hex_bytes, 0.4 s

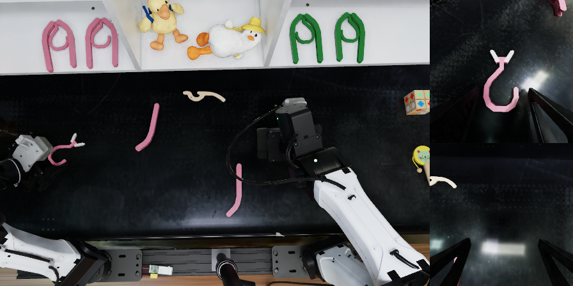R 169 804 220, -2 87 50, 100 -2 6, 92. L -382 877 182, 55 70 45, 65 -2 -76, 68. Camera 891, 1 97 24, 100 -1 0

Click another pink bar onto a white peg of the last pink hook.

5F56137A67FC73580A0057FD80980680080080042B
